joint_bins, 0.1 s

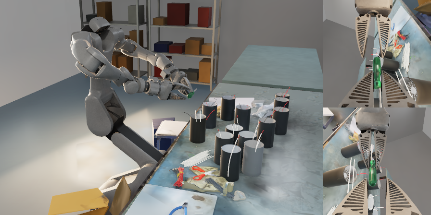R joints 15 -62 -139 -152 8 -37 -29, 464 64 309, 65 70 -28, 40 0 92, 51. L joints 132 65 -26 -132 13 -11 -16, 467 133 291, 68 -66 -31, -43 -1 -90, 20. Camera 952 -1670 884, -32 88 -34, 94 34 0

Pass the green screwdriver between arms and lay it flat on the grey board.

125 132 133 132 131 128 127 109 128 128 128 129 127 126 128 27
